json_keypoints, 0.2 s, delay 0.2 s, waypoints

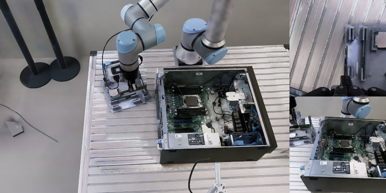R 328 -336 166, 0 0 -100, -96 -29 0, 3. Camera 1026 -316 1158, -55 3 -83, 6 100 0
{"arm": {"points": [328.1, -336.8, 285.8, 339.0, -333.0, 165.8, 317.3, -339.5, 165.8]}}

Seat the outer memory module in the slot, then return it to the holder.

{"arm": {"points": [340.5, -289.0, 341.8, 350.7, -286.0, 221.8, 331.2, -291.8, 221.7]}}
